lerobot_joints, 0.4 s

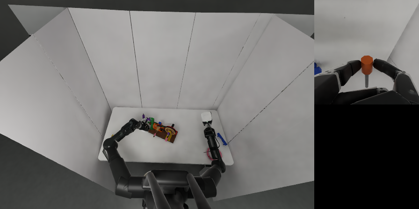R joints -23 -39 9 2 -74 3 29, 580 -397 169, 41 -30 -86, 91 23 36, 17, tips -7 131 175, -5 170 176, -9 119 109, -35 125 113, -59 129 105. L joints -54 40 -57 10 -163 -8 68, 584 142 146, 86 -50 -4, -2 5 -100, 19, tips 7 130 179, 7 171 178, 12 121 112, 39 124 115, 64 129 106. Camera -107 55 1200, 64 -1 -77, 1 -100 1
{"right_j1.pos": -23.2, "right_j2.pos": -38.9, "right_j3.pos": 9.5, "right_j4.pos": 2.1, "right_j5.pos": -73.9, "right_j6.pos": 2.8, "right_j7.pos": 29.4, "right_grip.pos": 17, "right_thumb_x.pos": -7.1, "right_thumb_y.pos": 130.8, "right_thumb_z.pos": 175.2, "right_index_x.pos": -5.5, "right_index_y.pos": 169.6, "right_index_z.pos": 175.8, "right_middle_x.pos": -8.9, "right_middle_y.pos": 118.8, "right_middle_z.pos": 108.6, "right_ring_x.pos": -34.6, "right_ring_y.pos": 125.1, "right_ring_z.pos": 113.1, "right_little_x.pos": -58.7, "right_little_y.pos": 128.8, "right_little_z.pos": 105.4, "left_j1.pos": -54.3, "left_j2.pos": 40.0, "left_j3.pos": -57.0, "left_j4.pos": 9.6, "left_j5.pos": -163.4, "left_j6.pos": -7.7, "left_j7.pos": 68.5, "left_grip.pos": 18, "left_thumb_x.pos": 6.9, "left_thumb_y.pos": 129.9, "left_thumb_z.pos": 178.8, "left_index_x.pos": 7.3, "left_index_y.pos": 171.5, "left_index_z.pos": 177.6, "left_middle_x.pos": 11.8, "left_middle_y.pos": 121.4, "left_middle_z.pos": 112.0, "left_ring_x.pos": 38.9, "left_ring_y.pos": 124.4, "left_ring_z.pos": 115.2, "left_little_x.pos": 64.0, "left_little_y.pos": 129.1, "left_little_z.pos": 105.8}

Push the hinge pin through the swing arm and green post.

{"right_j1.pos": -23.2, "right_j2.pos": -38.9, "right_j3.pos": 9.5, "right_j4.pos": 2.1, "right_j5.pos": -73.9, "right_j6.pos": 2.8, "right_j7.pos": 29.4, "right_grip.pos": 0, "right_thumb_x.pos": -7.2, "right_thumb_y.pos": 130.2, "right_thumb_z.pos": 175.4, "right_index_x.pos": -5.4, "right_index_y.pos": 169.5, "right_index_z.pos": 175.8, "right_middle_x.pos": -8.9, "right_middle_y.pos": 118.8, "right_middle_z.pos": 108.4, "right_ring_x.pos": -34.5, "right_ring_y.pos": 125.1, "right_ring_z.pos": 112.9, "right_little_x.pos": -58.7, "right_little_y.pos": 128.8, "right_little_z.pos": 105.4, "left_j1.pos": -55.2, "left_j2.pos": 39.9, "left_j3.pos": -58.7, "left_j4.pos": 8.7, "left_j5.pos": -164.3, "left_j6.pos": -9.1, "left_j7.pos": 68.1, "left_grip.pos": 0, "left_thumb_x.pos": 6.9, "left_thumb_y.pos": 129.9, "left_thumb_z.pos": 178.8, "left_index_x.pos": 7.3, "left_index_y.pos": 171.2, "left_index_z.pos": 177.5, "left_middle_x.pos": 11.8, "left_middle_y.pos": 121.4, "left_middle_z.pos": 112.0, "left_ring_x.pos": 38.9, "left_ring_y.pos": 124.4, "left_ring_z.pos": 115.2, "left_little_x.pos": 64.0, "left_little_y.pos": 129.1, "left_little_z.pos": 105.8}
